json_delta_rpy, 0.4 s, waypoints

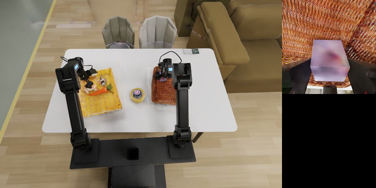R 536 -243 49, 40 4 -92, -11 99 0, 58. L 481 349 77, 0 -1 -100, 82 57 0, 90. Camera -145 -32 1052, 47 -2 -88, -5 -100 0

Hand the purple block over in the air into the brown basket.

{"right": {"position": {"x": 2.0, "y": 0.1, "z": 0.2}, "rotation": {"roll": 0.0, "pitch": -0.5, "yaw": 0.5}, "grip": 0.18}, "left": {"position": {"x": 0.0, "y": 3.7, "z": 0.0}, "rotation": {"roll": 0.7, "pitch": 0.0, "yaw": 0.5}, "grip": 0.96}}
